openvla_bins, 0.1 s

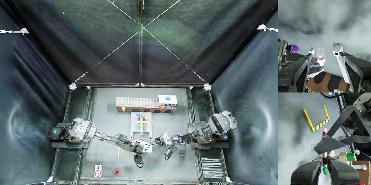R 101 343 1106, -90 16 41, -40 -68 -61, 6. L 78 365 1104, 54 22 81, -82 -6 57, 48. Camera 1228, 0 -44 -90

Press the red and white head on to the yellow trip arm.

128 128 128 128 128 128 0 128 128 129 128 128 128 198
